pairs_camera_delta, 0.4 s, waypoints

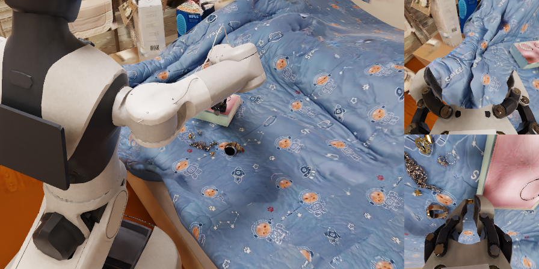R 60 -85 1511, -5 68 73, 28 -69 66, 11. L -376 -265 1516, 52 -37 77, 85 33 -41, 126. Camera 1041, 0 -74 -67

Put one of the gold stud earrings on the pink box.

R: position x=+17 y=-23 z=+29 rotation rx=+0.9 ry=+0.3 rz=-0.1 grip=-11
